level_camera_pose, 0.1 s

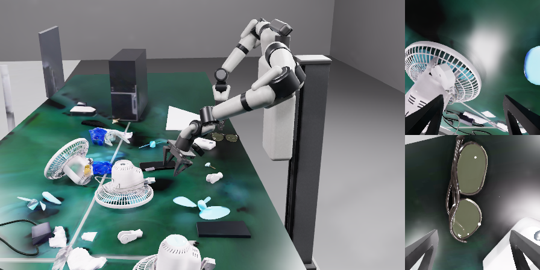R 90 747 2178, 1 100 0, -9 0 -100, 73. L -115 694 1546, -45 89 -3, 61 28 -74, 63. Camera 824, 0 34 94, 100 0 0
R523687795501600500491500400073 L471674636455589497561528426063

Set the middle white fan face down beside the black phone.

R523687795501600500491500400072 L464669638460592498555523420072
